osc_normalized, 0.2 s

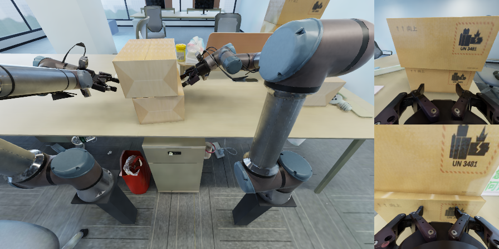R 481 25 130, -12 85 -52, 99 14 0, 87. L 392 352 151, 17 -89 -41, -98 -19 1, 88. Camera -278 -18 514, 72 1 -69, 1 -100 0

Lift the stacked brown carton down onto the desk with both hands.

[0.000, 0.000, 0.000, 0.000, 0.000, 0.000, -1.00, 0.000, 0.000, 0.000, 0.000, 0.000, 0.000, -1.00]
